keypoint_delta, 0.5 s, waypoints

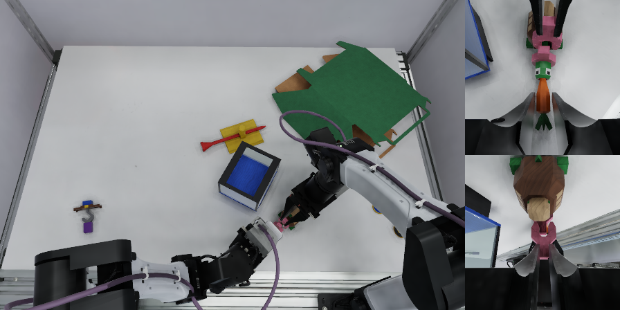R 136 782 196, -29 94 -20, 60 1 -80, 11. L 75 831 150, 68 43 59, 66 1 -75, 16. Camera 860, 0 91 42, 100 0 0

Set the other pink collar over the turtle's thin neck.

R501503502504499494490500513 L501499501489501510509501487
